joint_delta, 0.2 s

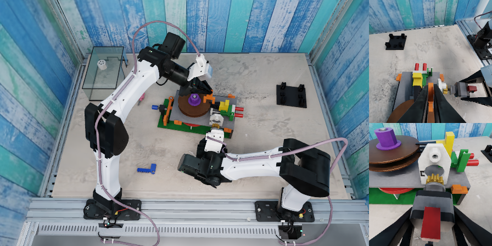R joints 73 96 50 -25 66 70, 234 -55 108, 91 -14 -39, -15 -99 -1, 44. L joints -29 114 114 -61 53 56, 339 -32 266, -13 -85 -52, -99 15 0, 6. Camera -177 29 949, 49 2 -87, 2 -100 -2

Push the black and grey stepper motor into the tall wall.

R501492500491499502456 L500500500500500500494
